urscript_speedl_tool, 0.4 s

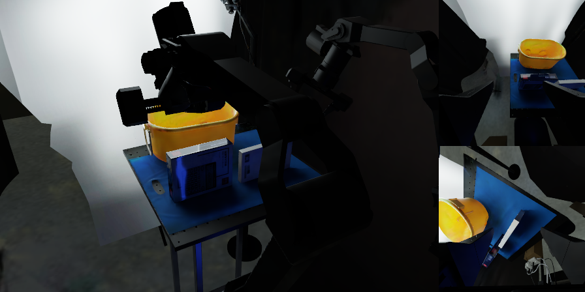R 244 371 889, -37 92 9, 77 36 -53, 86. L -107 258 610, -35 62 70, 89 1 45, 86. Camera 556, 0 48 88, 100 0 0

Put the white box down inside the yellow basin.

speedl(in_tool([-0.007, -0.003, 0.109, -0.33, -0.29, 0.84]), a=5) # right
rq_move(1) # right
speedl(in_tool([0.000, 0.000, 0.000, 0.00, 0.00, 0.00]), a=5) # left
rq_move(1) # left
